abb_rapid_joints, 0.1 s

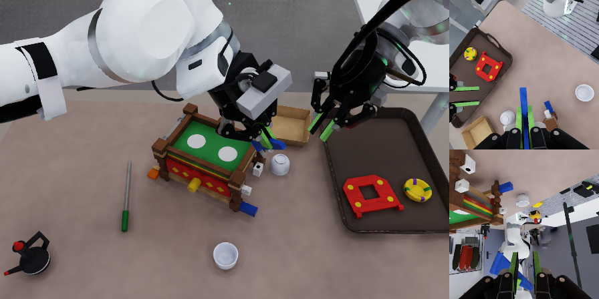R joints -25 17 33 -92 32 72 58, 465 -223 246, -60 56 -58, -71 -70 6, 23. L joints -69 4 27 -100 -33 116 108, 401 -113 291, -15 -51 -85, -70 66 -27, 8. Camera 12 -52 743, 63 2 -78, 3 -100 0
T_ROB_R: MoveAbsJ [-25.3,16.9,32.8,-91.9,32.2,71.7,57.7], vmax, fine, tool0;
T_ROB_R: g_MoveTo 23.3;
T_ROB_L: MoveAbsJ [-69.5,3.9,27.2,-99.7,-33.3,116.0,108.3], vmax, fine, tool0;
T_ROB_L: g_MoveTo 8.4;

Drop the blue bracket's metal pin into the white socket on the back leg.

T_ROB_R: MoveAbsJ [-26.9,12.4,32.8,-94.9,29.9,73.4,49.6], vmax, fine, tool0;
T_ROB_R: g_MoveTo 23.0;
T_ROB_L: MoveAbsJ [-72.1,0.9,25.9,-102.1,-27.4,116.9,100.5], vmax, fine, tool0;
T_ROB_L: g_MoveTo 0.3;
